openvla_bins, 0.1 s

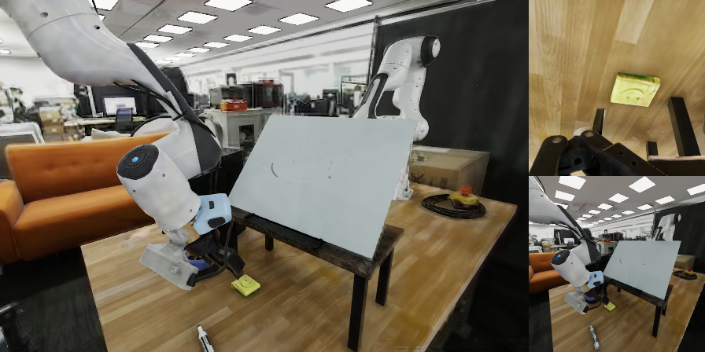R -93 221 615, 30 72 62, -81 -15 57, 89. Camera 481, -2 -96 -29

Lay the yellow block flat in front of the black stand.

129 130 130 128 128 128 255
